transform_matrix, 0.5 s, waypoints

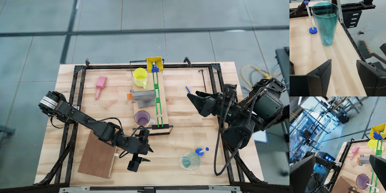R -54 -161 476, 62 75 -22, 43 -56 -70, 80. L -228 -2 184, -29 -73 -62, -95 32 7, 38. Camera -304 5 1036, 40 1 -92, -1 -100 -2
right matrix: 0.657 0.433 0.617 -0.054 -0.336 -0.564 0.754 -0.161 0.675 -0.703 -0.225 0.476; gripper: 0.080
left matrix: -0.142 -0.946 -0.291 -0.228 -0.608 0.316 -0.728 -0.002 0.781 0.074 -0.620 0.184; gripper: 0.038

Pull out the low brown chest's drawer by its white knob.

right matrix: 0.658 0.432 0.617 -0.054 -0.337 -0.564 0.754 -0.161 0.674 -0.704 -0.225 0.476; gripper: 0.081
left matrix: -0.148 -0.948 -0.281 -0.220 -0.661 0.307 -0.685 0.023 0.736 0.084 -0.672 0.192; gripper: 0.037
